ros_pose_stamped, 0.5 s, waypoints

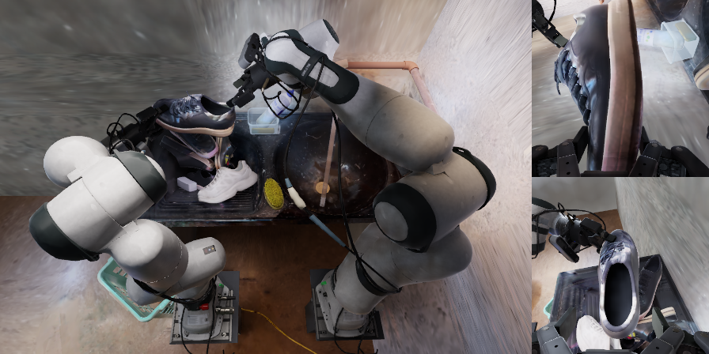R 496 116 363, 10 76 -64, 98 -19 -7, 89. L 524 349 265, 70 -71 3, 17 14 -98, 62. Camera -184 17 1000, 51 0 -86, -2 -100 -1
right_pose: {position: {x: 0.4960, y: 0.1162, z: 0.3633}, orientation: {x: -0.709, y: -0.565, z: -0.303, w: 0.294}}
right_gripper: {position: 0.0892}
left_pose: {position: {x: 0.5237, y: 0.3492, z: 0.2652}, orientation: {x: -0.193, y: 0.671, z: -0.628, w: 0.345}}
left_gripper: {position: 0.0624}

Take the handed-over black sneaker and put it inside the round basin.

right_pose: {position: {x: 0.5098, y: 0.2099, z: 0.2831}, orientation: {x: -0.708, y: -0.558, z: -0.316, w: 0.297}}
left_pose: {position: {x: 0.5256, y: 0.3510, z: 0.2658}, orientation: {x: -0.193, y: 0.671, z: -0.629, w: 0.343}}
left_gripper: {position: 0.0233}
